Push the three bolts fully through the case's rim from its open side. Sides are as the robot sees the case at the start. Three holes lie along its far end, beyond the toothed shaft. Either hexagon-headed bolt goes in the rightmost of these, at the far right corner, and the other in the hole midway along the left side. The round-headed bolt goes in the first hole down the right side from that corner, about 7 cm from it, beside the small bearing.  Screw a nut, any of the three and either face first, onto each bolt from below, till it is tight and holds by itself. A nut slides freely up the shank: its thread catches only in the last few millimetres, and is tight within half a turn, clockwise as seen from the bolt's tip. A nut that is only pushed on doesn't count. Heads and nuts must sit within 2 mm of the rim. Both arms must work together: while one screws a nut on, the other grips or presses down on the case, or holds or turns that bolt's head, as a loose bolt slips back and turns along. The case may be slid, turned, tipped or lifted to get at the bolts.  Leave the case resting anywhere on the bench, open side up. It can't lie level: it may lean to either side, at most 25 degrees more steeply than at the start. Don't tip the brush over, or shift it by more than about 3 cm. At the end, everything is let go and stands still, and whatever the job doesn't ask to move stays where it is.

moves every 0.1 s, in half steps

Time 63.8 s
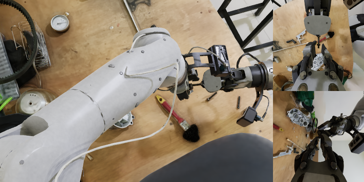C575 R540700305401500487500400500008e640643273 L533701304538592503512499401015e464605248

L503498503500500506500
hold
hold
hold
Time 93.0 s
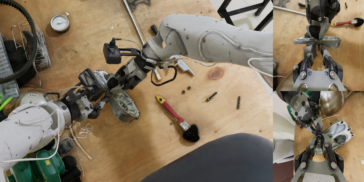C575 R479729307427544448477556579010e576654302 L476732305563564544558499419009e434622242

R499502497
R499502497
hold
L500500500500500500514
L500500500500500500507
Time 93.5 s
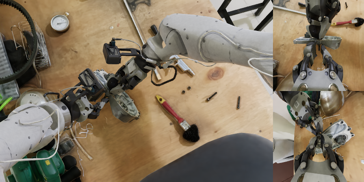C575 R479729307427544448477556579010e576654302 L476732305562564544558499419014e434622242

hold
L506496502
L506496502
L504496501
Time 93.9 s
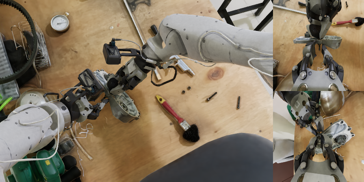C575 R479729307427544448477556579010e576654302 L476732305562564544558499419016e433621242

L502496501
L499472497
L495448496
R498502487514502497491 L488436498
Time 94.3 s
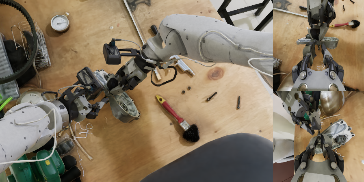C575 R478729307427544448477556580010e576654302 L476726304563564544558499419016e433617241

R497502473529502496491 L486436497
R500500500500500500491 L500500500
R500500500500500500491 L500500500
R494498500509502499491 L503498491
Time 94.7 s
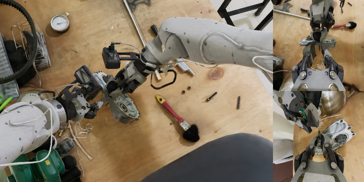C575 R478729305427546449477554581010e578653302 L475722304563564544558499419016e432613239

R498496512 L495488502
R500498517
R499498515
R499498508
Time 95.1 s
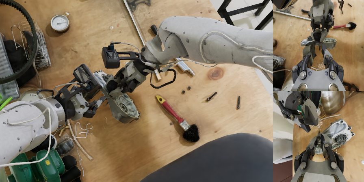C575 R478729306427546449477553582010e577653302 L475721304563564544558499419016e432611239

R499498508
R499498508
R499498508
R497498508
R498498506
R499498504
R499498504
R499498504502502501514 L484486514494500506500
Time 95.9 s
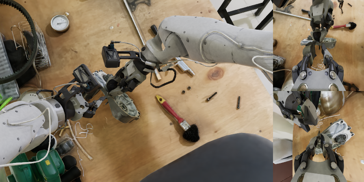C575 R478729306427546450477553582011e577653302 L474721304562565543558498419016e433611239

R499498504502502501507 L469474527488500515500
L459462543491502518500
R497494497 L460462541491502518500
R497494486510500502500 L458464540491500520500
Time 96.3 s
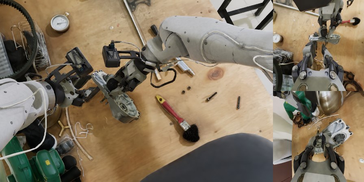C575 R478730306427548452478551583017e578652302 L466715310554576536558497419016e436605239

R497494480522500499500 L463464538491500518500
R498492482515498499500 L478476526496500511500
R498492482516498502500e528494499 L493490512
R498498482525500501500e534494500
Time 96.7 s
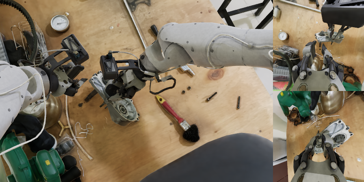C575 R478730302428555458478538590017e583649303 L462711314549581534558499419016e439602240

R498500476526502499500
R499502474526500499500
R498498482515500501500
R496498482511500498500
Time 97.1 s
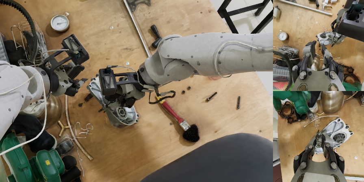C575 R477730299428561467479526594017e588648303 L463711314549581534558499419016e439602240

R497500486517500495500
R495496479517496495500
R497498486507498498500
R496498488507498498500
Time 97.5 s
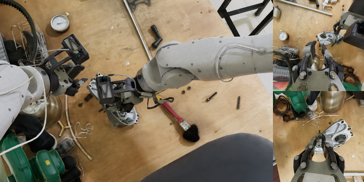C575 R477731297430567474480516597017e588646304 L463711314549581534558499419016e439602240

R497502486512500496500
R494500481514498497500
R494500481511498498500
R496500488507498498500
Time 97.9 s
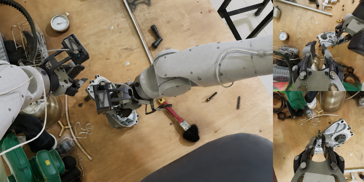C575 R476731295432571480480509598017e587645304 L463711314549581534558499419016e439602240

R499498491
R499498497
hold
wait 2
R507488509 L513502500493488491500
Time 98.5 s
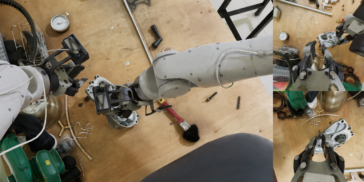C575 R476731295432571480480508598017e588644304 L463711314549580534560497420016e439602240

R513478522 L524502498486476484500
R533464525 L531502496483474481500
R548454520501500498500 L532502493484474479500
R536468513 L521502495491484488500
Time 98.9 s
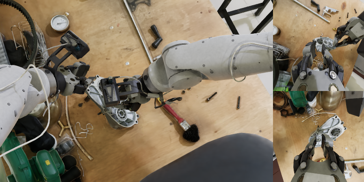C575 R483724298433572480479508597017e594639303 L468711314553577535572482433016e439603240

R542492513505496493500 L515504495491486490500
R562508510507490486500 L518502498490482488500
R567508516510490484500 L523502496490482486500
R566508518510490484500 L521504495490482486500
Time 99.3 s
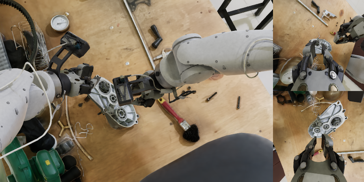C575 R494726301442579480473505596017e600636302 L472711314555575537578471444016e439603240

R569510515510488484500e536494490 L521502495488482487500
R571512515510490484500e538496488 L521502495488482487500
R567510514509490486500 L520502497490480486500
R569510515510490484500 L521502495490480486500
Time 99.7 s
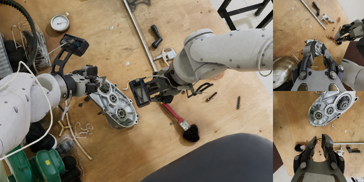C575 R509729303453586482465501594017e606634300 L475711313556573539581459458016e438604240

R570510517510490484500 L522502493488482485500
R571510515510488484500 L521502495488482485500
R571512515511490483500 L520502497488480487500
R567512514510490484500 L521502495490482488500
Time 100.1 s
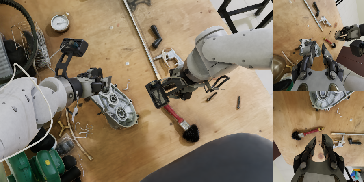C575 R524731307465593485457498590017e611632298 L479712313558571541582449474016e437604239

R568512512510488484500 L523502496490482486500
R572512513511490483500 L521502495488480485500
R570510513508490484500e531506484 L521502495488482485500
R570510513508490484500e532508482 L514502497495490492500
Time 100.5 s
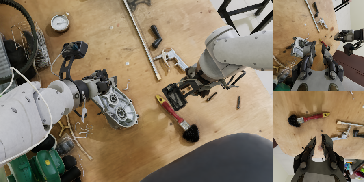C575 R538734310479597490450498586017e617631295 L483712313559568543579440488016e436605239

R569512515510490484500 L505502498
R569512510510490484500
R569514510510490484500
R571514511508488484500
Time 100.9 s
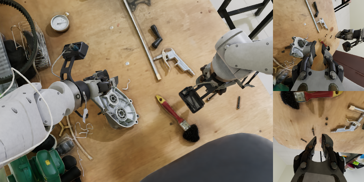C575 R553737313491600497442497581017e622632292 L483712312559568544579439488016e436605239

R564514511507490486500
R548528509506494489500
R533538503503496492500
R524538498502498494500
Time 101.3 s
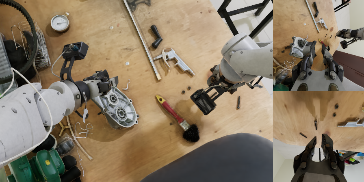C575 R562742315498600501438498578017e623633291 L483712312559568544579439489016e436605239

R511534498
R503532497e483500513
R503528497e481498512
R502520501
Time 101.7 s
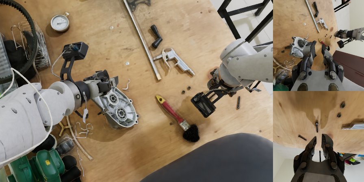C575 R563748315499600501438498578017e621634293 L483712312559568544579439489016e436605239

R499514502
R501516498
R501516498
R501516498
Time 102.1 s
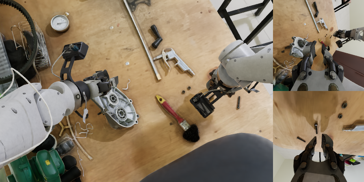C575 R563751315499600501438498578017e619635294 L483712312559568544579439489016e436605239

R501514498
R501508498
R501504498
hold
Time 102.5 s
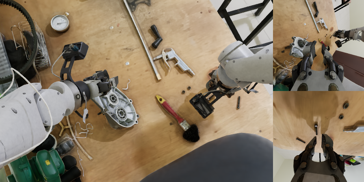C575 R563752315499600501438498578017e618635294 L483712312559568544579439489016e436605239

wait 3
R501506492498496499500
R502510488497494497500
R504510484497494497500
R503506491
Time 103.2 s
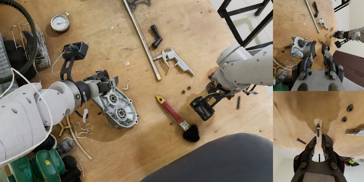C575 R563754313500600500435500576017e618636295 L483712312559568544579439489016e436605239

R502508494
R499512496
R501514498
R501514498
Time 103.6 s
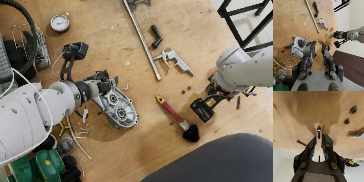C575 R563756312500600500435500576017e617637295 L483712312559568544579439489016e436605239

R500508500500500500484
R500502500500500500484
R500500500500500500493
hold
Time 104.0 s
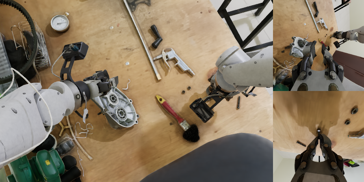C575 R563756312500600500435500576005e617637295 L483712312559568544579439489016e436605239

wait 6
Le526488510
hold
L496502499
hold
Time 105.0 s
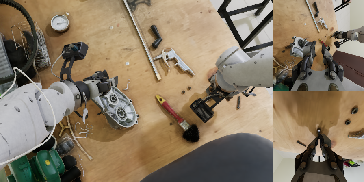C575 R563756312500600500435500576005e617637295 L483712312559568544579440489016e438604240

hold
hold
hold
hold
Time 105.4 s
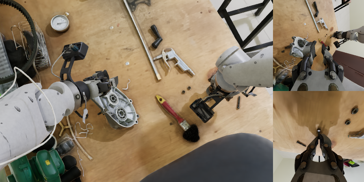C575 R563756312500600500435500576005e617637295 L483712312559568544579439489016e438604240

hold
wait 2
R500468500 L503500497494492494500
R498438499 L506500496490482488500
R494436504 L506500496490482488500
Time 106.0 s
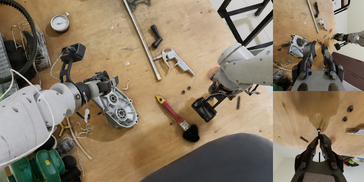C575 R563749312501600499435501576005e620634294 L484712312559567545576435498016e437604240

R474444501497500509496 L506500494490482488500
R455444494491498514496 L506498494488480485500
R460456498491498512496 L506498494491486488500
R452466497491498514497 L509498493491486488500
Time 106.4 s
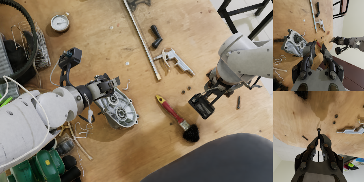C575 R556740310493599492434501575005e621631292 L485712311559565548570429511016e435605238

R440470491488498517496 L510498491490482488500
R433470492487496519496e470480517 L510500489490482488500
R433470492485496518496e465480519 L528496476491484488500
R436470494486496516496 L544492461491484488500
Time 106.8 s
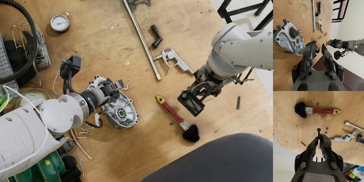C575 R543734307481596481432501573005e617628295 L488711307557564551561425525016e433604237

R435472491486496516496 L551490455490486488500
R434472489486498516496 L551490455490486488500
R432472488485498518496 L553490453491484488500
R434472489485496518496e462488516 L554490450491484488500
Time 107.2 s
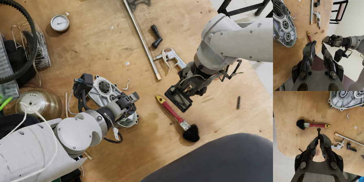C575 R530727304469590469431501572005e611628298 L499710298556563554551422537016e433603236

R440476489486496516496e460486517 L545494463493490491500
R449478494489496513496 L535498479495494492500
R457482495490498511496 L526502488498494495500
R464486493493498508497 L524504487497496497500
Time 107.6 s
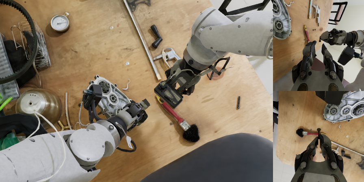C575 R520723302462584461429500571005e606627300 L505710294556562555545421542016e433604237

R470490494494498506496e471486509 L521502490
R480492497496498505496e474480508 L513500494499498497500
R492498504 L510506502
R497500503 L511510506
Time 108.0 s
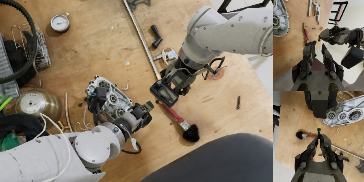C575 R517722301460582459428500570005e602624301 L507710293556562555544421544016e434605238

L509510510
Re484480503 L509508510
Re480474501 L509508510
R501500504 L510508508
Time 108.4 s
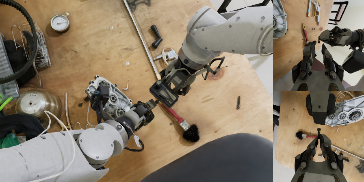C575 R517722301460582459428500570005e600622301 L509712295556562555544421543016e436607239

L506506506
L503502503
Re487484500
Re489484500
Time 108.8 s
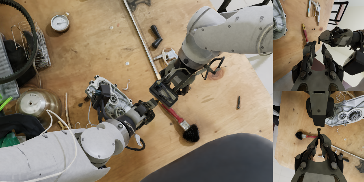C575 R517722301460582459428500570005e599621301 L509713295556562555544421543016e436608240

hold
hold
hold
L507506505
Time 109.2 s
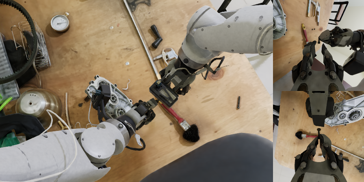C575 R517722301460582459428500570005e599620301 L509713296556562555544421543016e436608240

L511510506
L513512505
L511510506
L507508505
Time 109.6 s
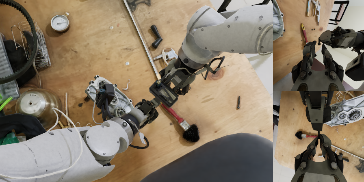C575 R517722301460582459428500570005e598620301 L512715297556562555544421543016e438610242

L506508506
L508508507
L506506506
L501504503
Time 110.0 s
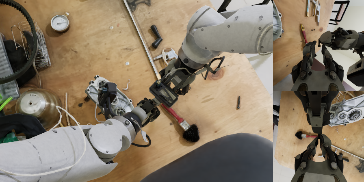C575 R517722301460582459428500570005e598620301 L513716298556562555544421543016e439611243

hold
hold
hold
L500500500500500500484
L500500500500500500484
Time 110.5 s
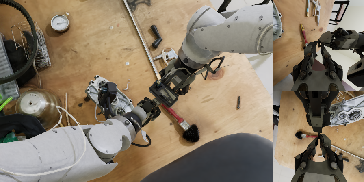C575 R517722301460582459428500570005e598620301 L513716298556562555544421543008e439612243

L500500500500500500493
L500500500500500500493
L500500500500500500493
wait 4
R500500500500500500514
R500500500500500500512
R500500500500500500509
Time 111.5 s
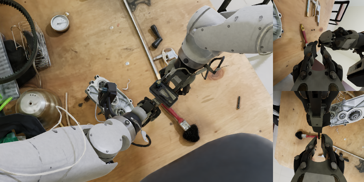C575 R517722301460582459428500570015e599620301 L513716298556562555544421543008e439612243

hold
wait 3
R511476510
R523454523
R517466519 L482488521
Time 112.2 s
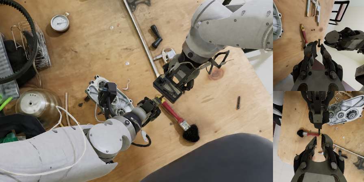C575 R519717304460582459428500570015e600618300 L513716298557562554544421544008e438611242

R505490508e491476497 L463478542
Re479474499 L451470559
L455468558
L458464557
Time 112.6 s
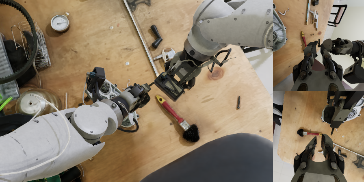C575 R519716304460582459428500570015e599614300 L505711308557562554544422544008e436608240

L464464553
Re479478499 L476454549
Re475474499 L487444548
L495452538
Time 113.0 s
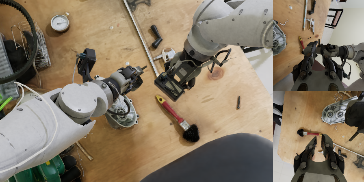C575 R519716304460582459428500570015e596612300 L500703317556562555544422544008e435605238

L501448532
L510440531
Re475476497 L510442531
Re472474496 L511444529
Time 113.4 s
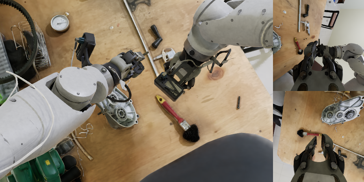C575 R519716304460582459429500570015e595611300 L501693322556562555544422544008e436601237

L512442530
L512444530
R475506510495502513529 L512446530
R453514519490504526529e477534515 L514440531
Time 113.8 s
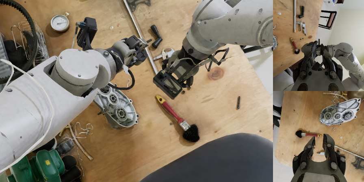C575 R516716306454578458429497570033e593612301 L504683328556562555544422544008e438597236

R460518517492504523518e476534515 L511444529
R462520516492504521500 L511444529
R448520519490504528500 L512440530
R458518517492502523500 L513444528
